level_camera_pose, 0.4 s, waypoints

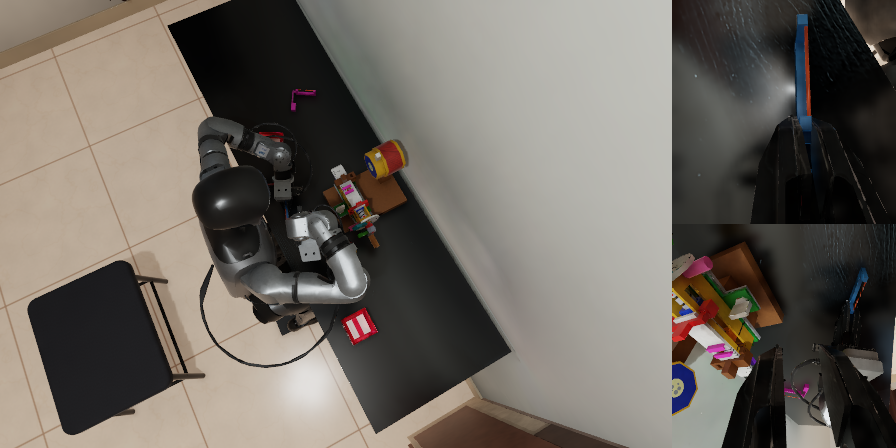R -64 1064 312, 9 93 35, -99 13 -10, 21. L -152 1244 408, 4 73 -68, -100 -1 -7, 6. Camera 1257, 0 96 28, 100 0 0
R484766328509593535401513490021 L462811352504573432400499493006

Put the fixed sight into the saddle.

R484766328509593534401513491022 L462804352505573432400499492000
